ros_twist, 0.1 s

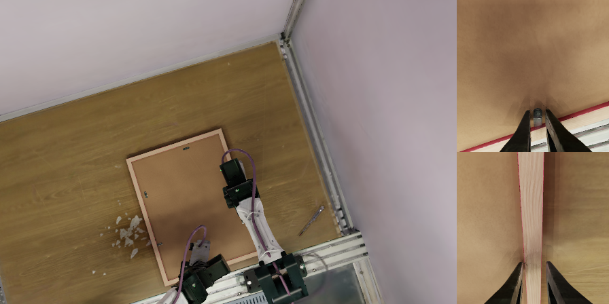R 285 -277 33, -1 -1 -100, 0 -100 1, 13. L 96 -77 30, 0 2 -100, -39 -92 -2, 6. Camera 331 -248 1233, 8 -2 -100, -29 -96 0

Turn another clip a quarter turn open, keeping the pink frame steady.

right_twist: {linear: {x: 0.000, y: 0.000, z: 0.000}, angular: {x: 0.00, y: 0.00, z: 0.00}}
right_gripper: {position: 0.012}
left_twist: {linear: {x: -0.001, y: 0.005, z: -0.001}, angular: {x: 0.04, y: 0.06, z: -1.95}}
left_gripper: {position: 0.000}
